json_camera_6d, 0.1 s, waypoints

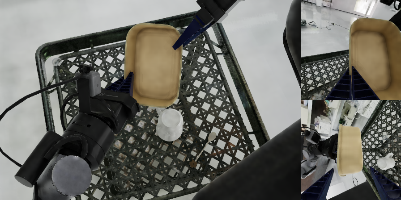R 63 -118 709, -71 61 35, 28 -21 94, 81. L -45 -54 750, 38 -73 56, 89 14 -43, 4. Camera 958, 0 -40 -92
{"right": {"position": [0.063, -0.118, 0.709], "rotation": [-0.644, -0.765, 0.020, 0.276, -0.208, 0.938], "gripper": 0.081}, "left": {"position": [-0.045, -0.054, 0.750], "rotation": [-0.233, -0.663, -0.711, 0.894, 0.142, -0.425], "gripper": 0.004}}

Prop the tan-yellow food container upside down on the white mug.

{"right": {"position": [0.056, -0.114, 0.710], "rotation": [-0.644, -0.765, 0.020, 0.277, -0.208, 0.938], "gripper": 0.040}, "left": {"position": [-0.045, -0.054, 0.750], "rotation": [-0.234, -0.664, -0.710, 0.892, 0.143, -0.428], "gripper": 0.000}}
